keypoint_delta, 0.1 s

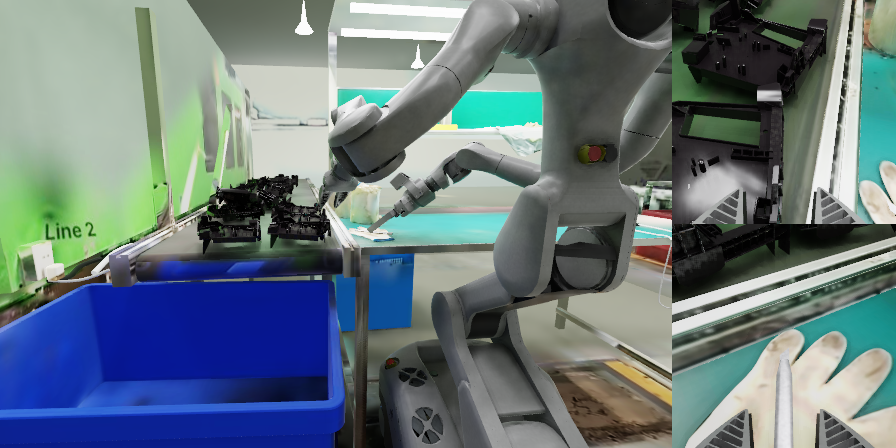R 134 234 1150, -70 64 31, 40 0 92, 39. L -24 142 1091, -26 64 72, 94 0 34, 41. Camera 242, 0 19 98, 100 0 0

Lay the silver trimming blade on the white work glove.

R501499500497500494500500503 L492513520500499502492497498
